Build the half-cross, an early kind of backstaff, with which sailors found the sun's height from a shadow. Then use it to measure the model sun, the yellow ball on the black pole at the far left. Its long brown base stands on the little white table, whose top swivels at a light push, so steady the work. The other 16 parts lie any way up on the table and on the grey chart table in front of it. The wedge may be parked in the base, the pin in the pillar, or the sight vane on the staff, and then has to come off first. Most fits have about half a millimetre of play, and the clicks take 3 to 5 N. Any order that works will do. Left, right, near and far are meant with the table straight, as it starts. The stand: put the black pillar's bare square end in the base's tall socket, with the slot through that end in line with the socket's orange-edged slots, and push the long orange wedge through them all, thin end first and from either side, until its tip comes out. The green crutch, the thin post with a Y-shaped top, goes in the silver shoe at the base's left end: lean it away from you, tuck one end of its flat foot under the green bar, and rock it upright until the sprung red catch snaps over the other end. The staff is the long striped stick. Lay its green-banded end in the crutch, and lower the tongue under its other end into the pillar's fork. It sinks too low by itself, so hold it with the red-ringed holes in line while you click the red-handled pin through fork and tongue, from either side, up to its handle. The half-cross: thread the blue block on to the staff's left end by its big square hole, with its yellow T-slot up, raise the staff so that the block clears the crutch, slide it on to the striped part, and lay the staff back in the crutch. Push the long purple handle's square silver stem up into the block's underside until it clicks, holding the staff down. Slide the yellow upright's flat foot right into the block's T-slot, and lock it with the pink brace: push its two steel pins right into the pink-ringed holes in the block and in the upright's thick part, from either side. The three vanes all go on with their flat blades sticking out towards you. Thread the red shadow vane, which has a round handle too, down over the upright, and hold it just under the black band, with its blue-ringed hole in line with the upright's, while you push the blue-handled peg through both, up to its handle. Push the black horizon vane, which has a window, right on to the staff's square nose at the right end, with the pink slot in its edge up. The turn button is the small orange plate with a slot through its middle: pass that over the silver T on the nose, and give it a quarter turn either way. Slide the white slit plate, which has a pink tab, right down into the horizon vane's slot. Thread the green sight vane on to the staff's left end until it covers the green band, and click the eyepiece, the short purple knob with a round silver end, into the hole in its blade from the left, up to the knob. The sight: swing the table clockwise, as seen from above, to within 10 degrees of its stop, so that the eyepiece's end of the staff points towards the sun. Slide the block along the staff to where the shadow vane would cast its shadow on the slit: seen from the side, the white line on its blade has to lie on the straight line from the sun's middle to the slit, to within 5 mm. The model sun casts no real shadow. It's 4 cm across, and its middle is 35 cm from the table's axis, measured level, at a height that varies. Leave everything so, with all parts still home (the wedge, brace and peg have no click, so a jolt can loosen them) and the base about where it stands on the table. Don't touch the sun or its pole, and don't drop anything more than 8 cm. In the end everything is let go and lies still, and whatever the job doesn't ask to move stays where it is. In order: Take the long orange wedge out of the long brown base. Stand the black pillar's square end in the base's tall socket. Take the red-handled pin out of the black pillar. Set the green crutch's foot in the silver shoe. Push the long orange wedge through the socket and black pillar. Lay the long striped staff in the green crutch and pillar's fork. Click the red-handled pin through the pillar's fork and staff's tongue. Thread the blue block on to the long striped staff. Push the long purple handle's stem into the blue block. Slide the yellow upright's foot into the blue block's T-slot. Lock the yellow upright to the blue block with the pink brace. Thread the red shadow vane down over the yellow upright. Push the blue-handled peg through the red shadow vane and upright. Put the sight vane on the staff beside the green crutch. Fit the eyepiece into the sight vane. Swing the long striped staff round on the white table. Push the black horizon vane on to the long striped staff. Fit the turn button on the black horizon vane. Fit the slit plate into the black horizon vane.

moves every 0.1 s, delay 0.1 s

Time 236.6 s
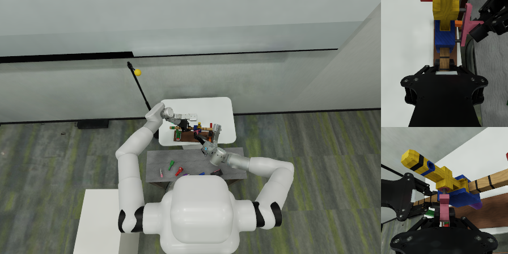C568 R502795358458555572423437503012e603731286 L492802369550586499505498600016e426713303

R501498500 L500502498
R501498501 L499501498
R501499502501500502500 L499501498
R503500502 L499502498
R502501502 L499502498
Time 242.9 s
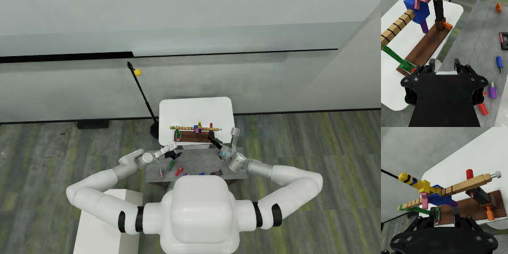C568 R526785348458555572423437503025e622716271 L476798330563565543450493586035e380712259

L497516464501491494500
L497517464501491494500
L497519464501491495500
L497520464500491495500
L499512477499495496500
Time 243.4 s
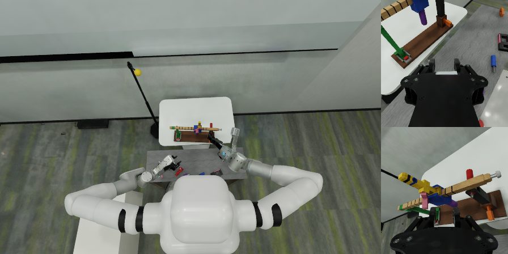C568 R526785348458555572423437503025e622716271 L473806314561557556435495576035e379715251

L499513482500495496500
L498513486502493496500
L499517479500493496500
L499513484500494497500
L499511487500496497500
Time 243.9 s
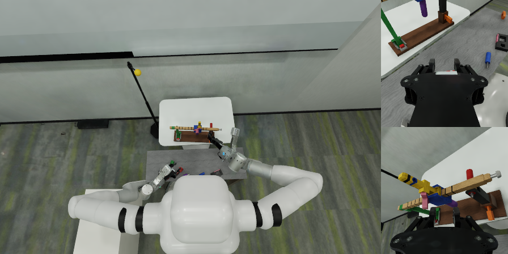C568 R526785348458555572423437503025e622716271 L473812306558552563427498568035e381720248

L500506493
L499506495500499500500
L500505497501498500500
L500506495
L500507495500499499500
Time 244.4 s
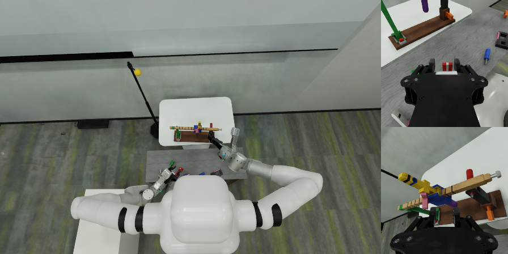C568 R526785348458555572423437503025e622716271 L472815302556551565425499566035e382723247

L500507496
L500507496500499499500
L500503498
hold
hold
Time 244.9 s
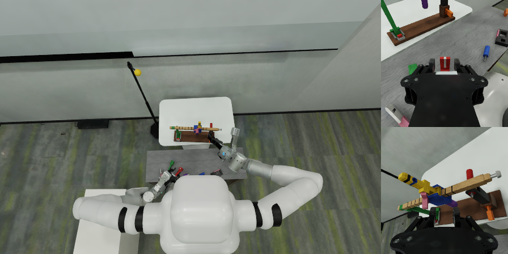C568 R526785348458555572423437503025e622716271 L472817301556550566424500565035e384725247

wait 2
L504505504
L506509507
L506510509
L503505508
L503503507
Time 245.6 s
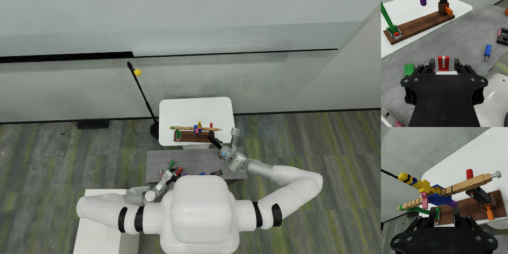C568 R526785348458555572423437503025e622716271 L474820303556550566424500565035e385728248

L504503507
L504503508
L503502508
L503502508
L504503508
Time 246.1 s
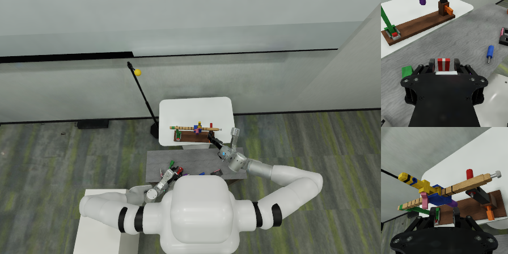C568 R526785348458555572423437503025e622716271 L476822305556550566424500565035e387729249

L502502506
L500500504501500500465
L500499503501500500465
L500499503501500500477
L500499503501500500480
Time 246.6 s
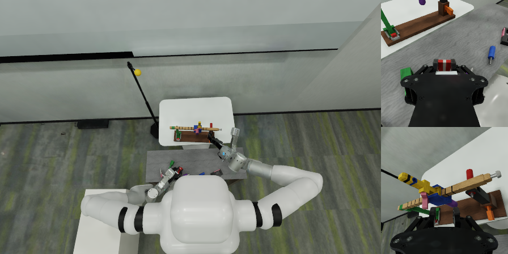C568 R526785348458555572423437503025e622716271 L477823306556550566424500565021e388730249

L500499503500500500480
L500499503500500500480
L500499503
L500499502
L500499502
L500499502
L500499502
L500499502
L500499502
L500499502
hold
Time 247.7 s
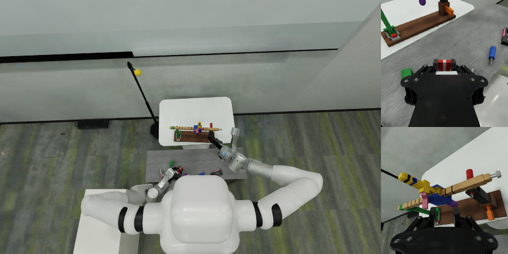C568 R526785348458555572423437503025e622716271 L477823306556550566424499565021e387730249

hold
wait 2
L499484503
L499468506502500500490
L501461514509504499490
L503463518515507499490
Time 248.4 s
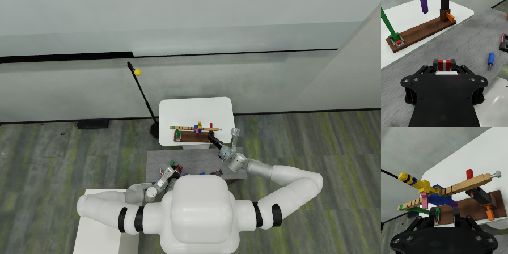C568 R526785348458555572423437503025e622716271 L477813309558546567426496567021e385726249

L501466520517508500490
L502467520517508501490
L503468521517507501490
L504467522517507501490
L504467523517507502490
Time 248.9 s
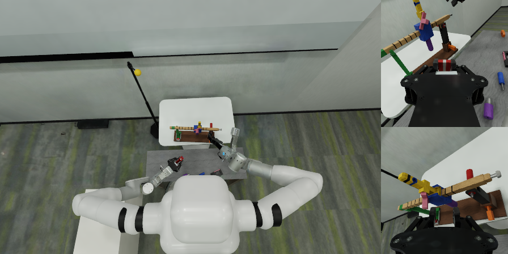C568 R526785348458555572423437503025e622716271 L479796318568526569437473573021e383722251

L504467524517507503490
L507468524517507503490
L507468524518507504490
L509469524518507504490
L510469524517506504490
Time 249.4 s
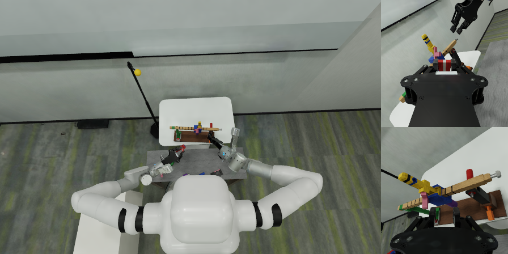C568 R526785348458555572423437503025e622716271 L483779330576510564449447568021e383720255

L511470524517506505490
L512470524518506506490
L512472524518506506490e505505509
L513473524517505506490e506505510
L512476523516504506490
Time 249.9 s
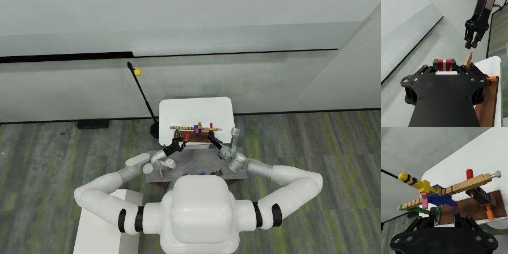C568 R526785348458555572423437503025e622716271 L489765341582499557463423552021e385721261

L514477522517504507490
L514479522517504508490
L514481521517504508490
L514485519517503509490
L514487518516502509490
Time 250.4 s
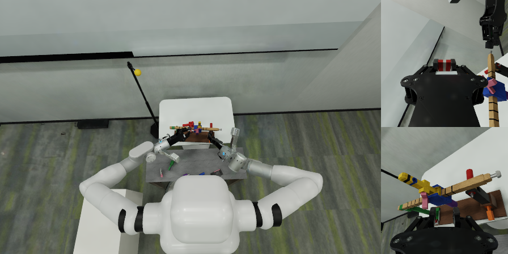C568 R526785348458555572423437503025e622716271 L496755351587496550480406528021e389722268

L514491516516502510490
L514494515516502510490
L515501513514501510490
L516506511513500510490
L514517504507500506490
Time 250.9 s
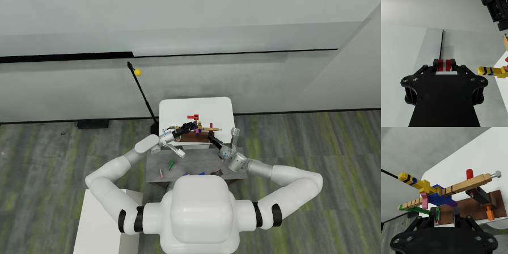C568 R526785348458555572423437503025e622716271 L504753358588499547498400501021e393723274

L511523500
L509525498
L507522497
L504514497
L502513497
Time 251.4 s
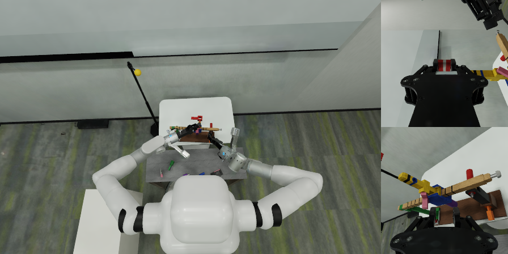C568 R526785348458555572423437503025e622716271 L508762358588500547500400500021e398726277

L502512498
L501513497
L501511498
L501511498
L501511497
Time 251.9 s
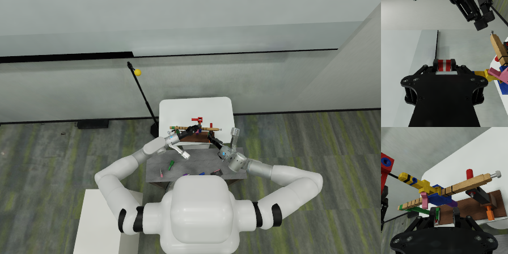C568 R526785348458555572423437503025e622716271 L508765358588500547500400500021e400728277

L501511497
L501507497
L501504497
L501503498
L501503498
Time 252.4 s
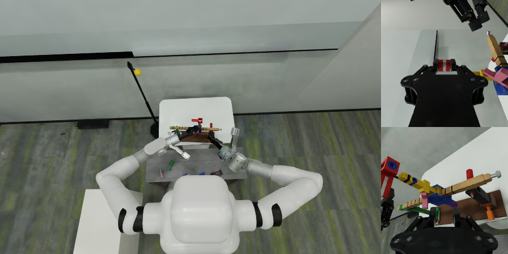C568 R526785348458555572423437503025e622716271 L508768358588500547500400500021e400729277

L501503498
L500503498
L500503498
L500502498
L500502498
L501502498
L500502498
L500502498
L500502498
L500502498
L500502498
L500502499
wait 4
L500502500501499500490
L499504500501498501490
L499505500
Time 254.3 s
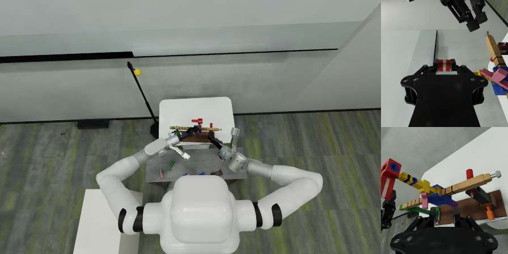C568 R526785348458555572423437503025e622716271 L508769358588500548500400499021e401729277

L500504500
L500504500
L500504500
L500504500
L500504500
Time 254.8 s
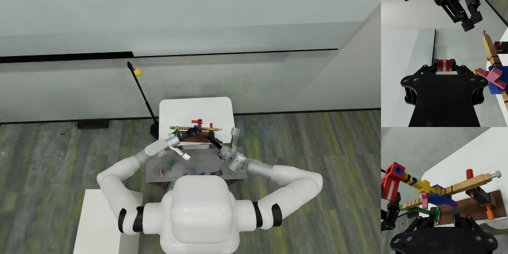C568 R526785348458555572423437503025e622716271 L508771358588500548501400499021e401730277

L500504500
L500504500
L500505500
L500507500
L500506500
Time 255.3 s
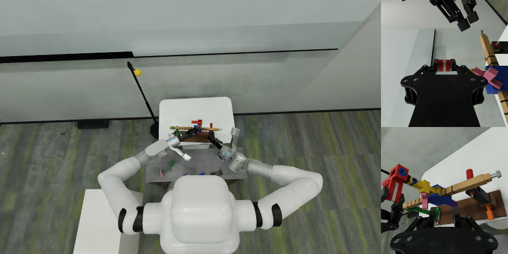C568 R526785348458555572423437503025e622716271 L508773358587500548501400499021e402731277

L500506500
L500506501
L500506500
L500506500
L501507500
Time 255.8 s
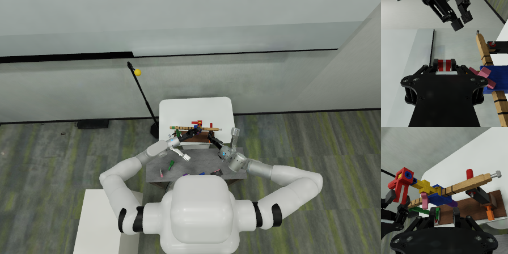C568 R526785348458555572423437503025e622716271 L508776358587500548501400499021e404732278

L500507500
L500507500
L500507500
L500506500
L500505500
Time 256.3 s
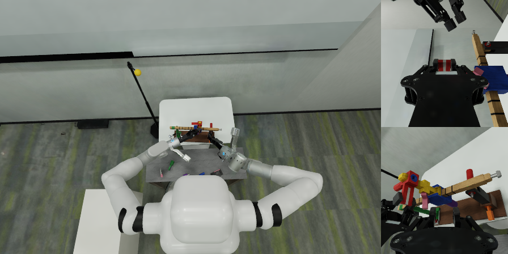C568 R526785348458555572423437503025e622716271 L508779358587500548501400499022e405733278

L500505500
L500504500
L500502500
hold
hold
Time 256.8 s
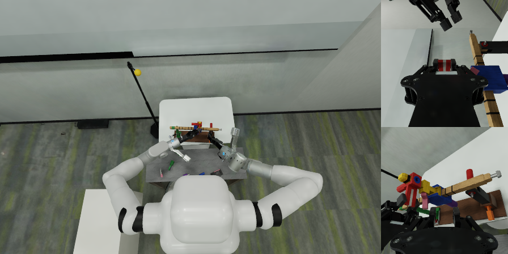C568 R526785348458555572423437503025e623715271 L508780358587500548501400499022e406734278

hold
R500497495501493496500
R500494490501486492500
R502492489502484490500
R502492490503485490500
R501494487502485491500
R500495486502484491500
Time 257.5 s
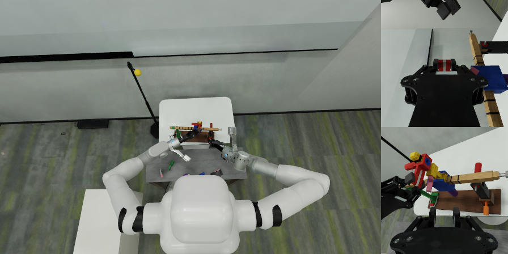C568 R525783341448561560416450479025e625709269 L508780358587500548501400499022e406734278

R500498485502484490500
R499499484502485490500
R498500482502485491500
R497501482502484491500
R497503481501484491500
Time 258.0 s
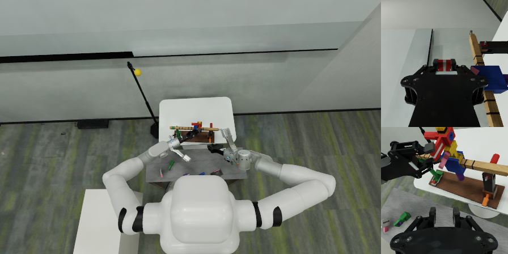C568 R523784331444569546419465453025e627705269 L508780358587500548501400499022e406734278

R497504481502484491500
R496505481502484491500
R495507480501484491500
R494507480502484491500
R494508480502484491500
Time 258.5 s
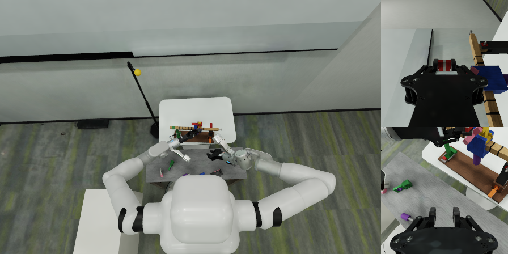C568 R522788321446578531431480430025e626704271 L508780358587500548501400499022e406734278

R493510479501484491500
R493511480501484491500
R495505488501490495500e495507506
R495505491501491496500e496507505
R496508489501490494500
